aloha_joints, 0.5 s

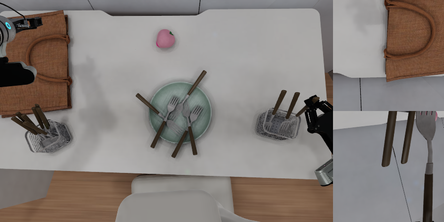R joints -7 68 -159 -69 -132 81 20, 294 -320 257, 88 46 5, -46 86 21, 13. L joints -60 -40 148 91 -71 -52 125, 506 389 303, 58 20 -79, -11 98 17, 61. Camera 158 -9 889, 18 6 -98, -1 -100 -6
[-1.052, -0.706, 2.591, 1.582, -1.245, -0.914, 2.190, 0.98, -0.115, 1.190, -2.772, -1.208, -2.310, 1.419, 0.345, 0.21]

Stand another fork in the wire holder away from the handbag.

[-1.052, -0.706, 2.591, 1.582, -1.245, -0.914, 2.190, 1.00, -0.077, 1.447, -2.755, -0.806, -2.390, 1.538, 0.453, 0.16]
